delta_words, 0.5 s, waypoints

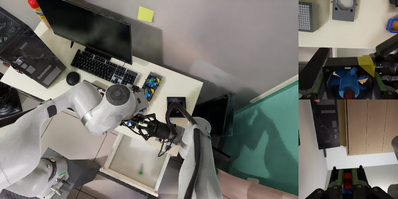R -63 900 160, -95 -1 30, -30 -1 -95, 12. L -85 866 169, 0 100 -1, 95 0 -32, 73. Camera 1147, 1 96 29, 100 -1 0

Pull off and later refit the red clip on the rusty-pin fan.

R right 42 down 3 near 14 tipaway 0 close 12 L left 6 down 2 away 2 tipaway 0 close 40
